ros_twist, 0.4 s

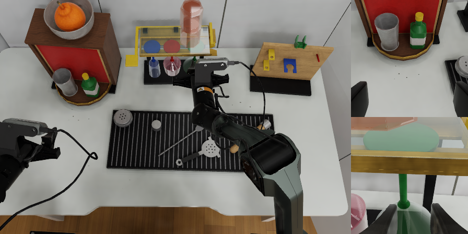R 533 -108 152, 93 4 -35, 5 -100 1, 27. L 275 302 258, 81 -11 -57, -14 -99 0, 71. Camera -2 -38 1001, 39 0 -92, 0 -100 0

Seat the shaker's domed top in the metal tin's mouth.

right_twist: {linear: {x: -0.129, y: 0.112, z: -0.039}, angular: {x: -0.05, y: 0.11, z: 0.47}}
right_gripper: {position: 0.082}
left_twist: {linear: {x: 0.000, y: 0.000, z: 0.000}, angular: {x: 0.00, y: 0.00, z: 0.00}}
left_gripper: {position: 0.072}
